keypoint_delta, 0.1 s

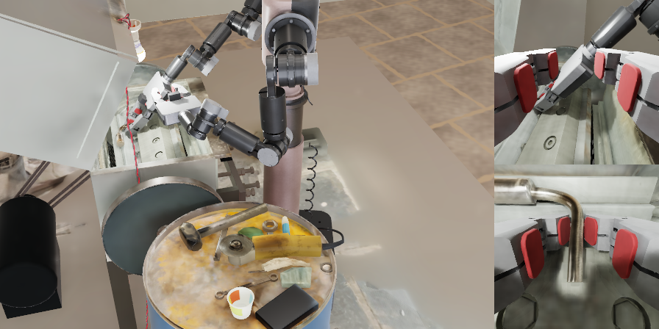R -484 1416 2066, -62 77 -15, -25 -1 97, 23. L -306 1183 1983, -36 17 92, 93 0 37, 57. Base. Head 14 58. Camera 1378, 0 61 79, 100 0 0

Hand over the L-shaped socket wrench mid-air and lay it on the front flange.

R498501501499500506502500496 L500500500496500498504500501 B500500500 E500500
